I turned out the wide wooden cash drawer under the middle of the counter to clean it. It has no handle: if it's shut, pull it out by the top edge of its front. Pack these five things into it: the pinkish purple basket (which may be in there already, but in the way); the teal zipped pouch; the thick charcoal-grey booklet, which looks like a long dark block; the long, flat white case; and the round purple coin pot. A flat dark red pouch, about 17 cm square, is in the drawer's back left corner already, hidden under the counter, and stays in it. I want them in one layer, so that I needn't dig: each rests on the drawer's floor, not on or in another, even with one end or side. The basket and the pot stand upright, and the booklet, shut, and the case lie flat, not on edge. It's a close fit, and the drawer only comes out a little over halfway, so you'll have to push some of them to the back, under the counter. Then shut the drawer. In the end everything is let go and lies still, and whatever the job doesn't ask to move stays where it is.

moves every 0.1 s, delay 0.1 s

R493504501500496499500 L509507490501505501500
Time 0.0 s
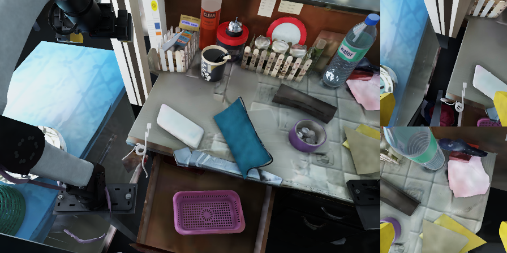C557 R648590372499588548600501500094 L452592366498588547600500504094

R487509501500492498500 L518514480501509502500
R482512501500489498500 L524517474502512503500
R481512502500488498500 L524513476505513503500
R482509503501488497500 L522513480506511503500
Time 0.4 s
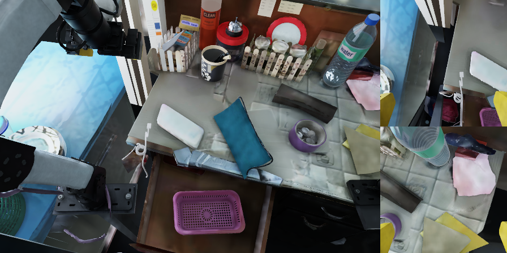C557 R643595372496590544600500509094 L461600355504590544599502488094

R483508503501489497500 L520514483505510503500
R483510503501489498500 L521515483504510503500
R483511503501489498500 L522516483505510503500
R484511504501489498500 L521515483505509503500
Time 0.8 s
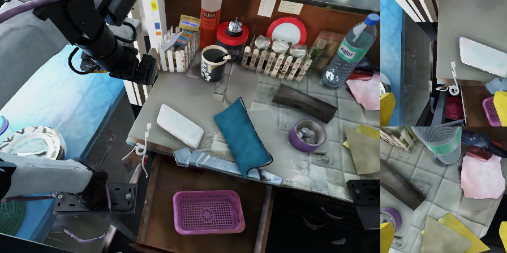C557 R639600372493591542598499518094 L468606348507590543596505473094

R482513505500488498500 L522515482505509503500
R482515506499488498500 L522515483505509502500
R482517506497488498500 L521515484504508502500
R482518506497488499500 L521516483504508502500
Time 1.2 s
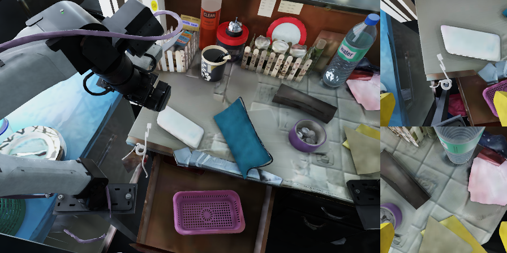C557 R633605373490592538595498530094 L477613338511591541590508456094

R482518506497488499500 L523517483504508503500
R482517504498489499500 L523518483504509503500
R481515504499488500500 L523519483504508503500
R480515503499488500500 L524521484504508503500
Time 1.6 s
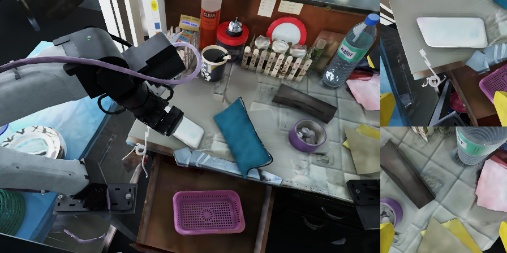C557 R628610374488593535592498539094 L485620329513591538581512443094

R480515503498488500500 L526522483503509504500
R478516503498487500500 L526521482504509503500
R478516503498487500500 L527520481504510502500
R479516502498488500500 L525518482504509501500
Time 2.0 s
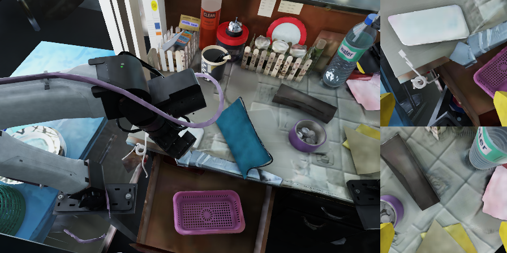C557 R623614374486594532588497548094 L492628321514592536572515433094

R479516502498488501500 L525518482504510501500
R479516502498487501500 L526520481504510501500
R480516502498488501500 L525520480504510501500
R479516502497487500500 L524521479503511501500
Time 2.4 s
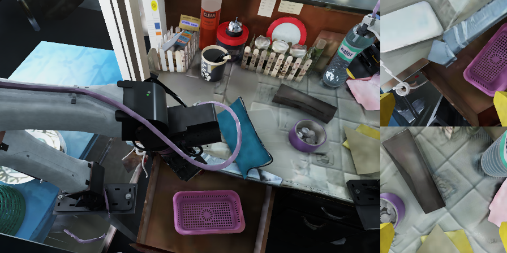C557 R618619375484595528582497557094 L500636312516593533560518422094

R479516501497487500500 L523521478502513501500
R479516501497487501500 L523523477502514502500
R479516500497488501500 L523525475501516502500
R479516500497487501500 L522528473501517502500
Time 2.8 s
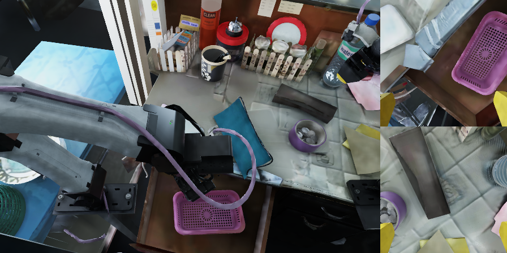C557 R614622376482595524576498564094 L506642305518593531549519415094

R479516499497488501500 L520526474500517502500
R479516499497488500500 L519527473500516502485
R479516499497488500500 L518528472500516502485
R480515499497488500500 L516529473500515502492
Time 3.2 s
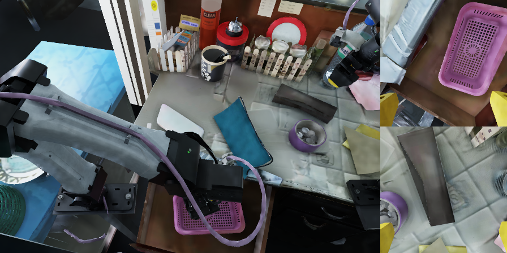C557 R608627376481596520569498573094 L511652295519594527531520407080

R481515500497488500500 L515530472500515501482
R481514501498488501500 L514529474500514501482
R481512501498488501500 L512527475500513500491
R485508500498491501500 L510518483500509500500
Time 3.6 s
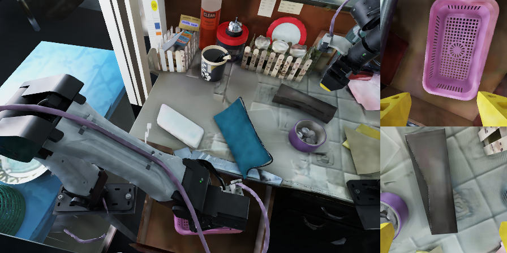C557 R604631377481597517562498578094 L514660287520595524518521404063

R486507499498492501500 L507515486500508499483
R487506499498492501500 L506514488501507500483
R487505499498492502500 L504515488501507500491
R487504499498493502500 L502515490501507501500
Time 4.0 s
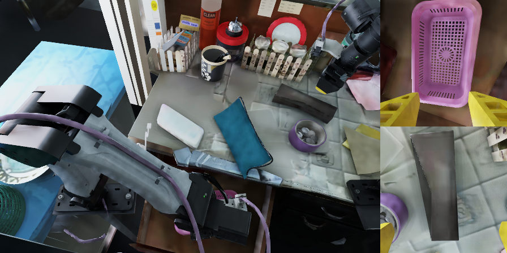C557 R602634377481597514557499582094 L516665283523595522511520403046

R488502499499494502500 L502513492501506501500
R488501499499494502500 L502511493501505501500
R489501499499495502500 L502511493501505501500
R489502499499495502500 L501510493501505501500
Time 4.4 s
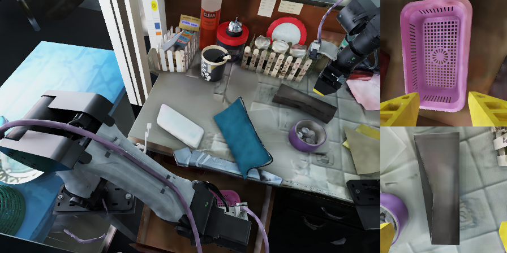C557 R601635377481597513555499583094 L517667281523595521508520402046

R489502500499495502500 L501510493501505501500
R490501499499495502500 L499509495501504501500
R492500499499496502500 L498507497
R492499499499496502500 L498505499
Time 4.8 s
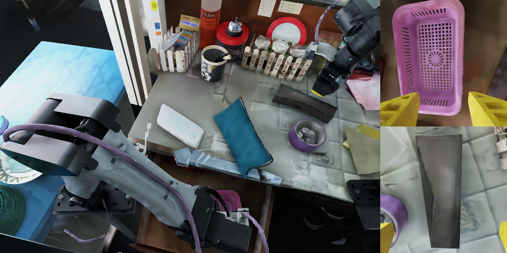C557 R600636377481597513554499584094 L517669279524595521505520402046

R493498498499497502500 L498504500
R493498498499497502500 L498504500
R493498498499497502500 L498504500
R493498498499497502500 L498504500
R493498498499497502500 L498504500
R493498498499497502500 L498504500
R493498498499497502500 L498504500
R493498499499497502500 L498504500
R496499499 L498503500
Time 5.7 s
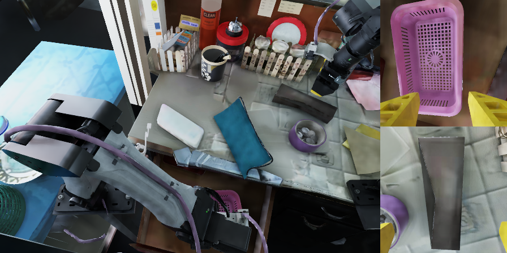C557 R599635377480597513552500586094 L517670279524595521504520402046

R498500498
R500501498
R500501498
R500501498
R500501498
R500501498
R500501498
R500501498
R500500498
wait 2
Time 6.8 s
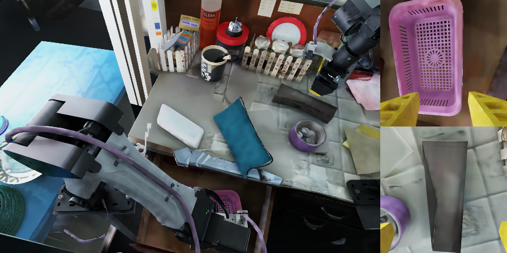C557 R598636377479597512551501586094 L517670279523595521503521402046

hold
hold
R501514497499501500500 L503511502498499500500
R502529495498501499500 L505524504496498500500
R503543493497501499500 L506533506494497500500
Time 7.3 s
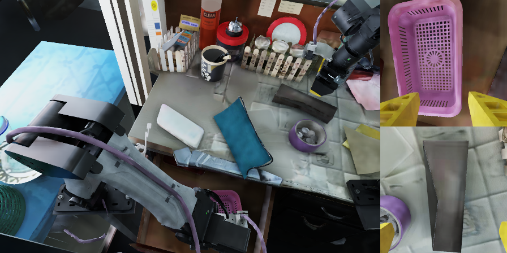C557 R599639376480597510551502586094 L516675279522595520503520402046

R502549494497501499500 L509538503492498499492
R500549499 L514538498490499497492
R499538503 L516530494491500496500
R498534504503501501500 L514527493492501496500
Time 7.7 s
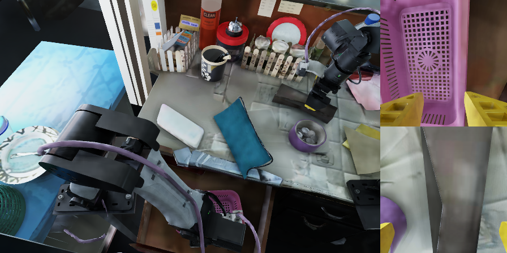C557 R600652373481598506551505586094 L516687281519597517504516401039

R498532505504501502500 L512526493494501495500
R498530504503501501500 L510524494495500496500
R499528502 L507521495496500497500
R499520503 L508513495497500497500
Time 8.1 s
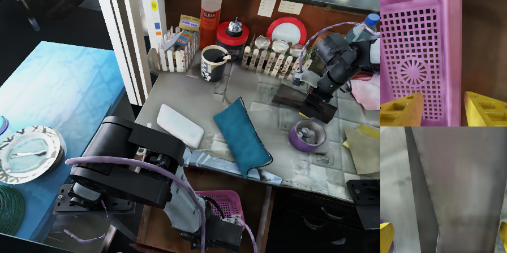C557 R599661375480598508551503586094 L517695279521597514503513401039

R501516500 L508508495497500497500
R502511499 L507504497497500497500
R502507499 L505502498498500498500
R502506498501501500460 L505499497504500498462
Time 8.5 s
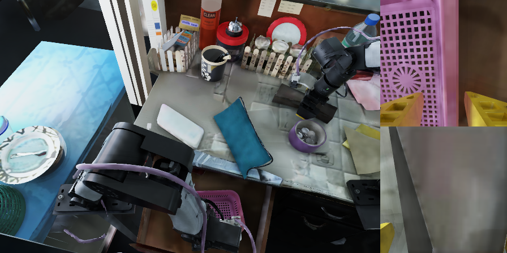C557 R598663376480597509551502586094 L519697279523596513503513401039

R503506497500501500460 L505498496510500499462
R503506497500501500460 L505498497510499499485
R503506496499501500460 L505500497504498500492
R503506496499502500460 L503499500501497500493
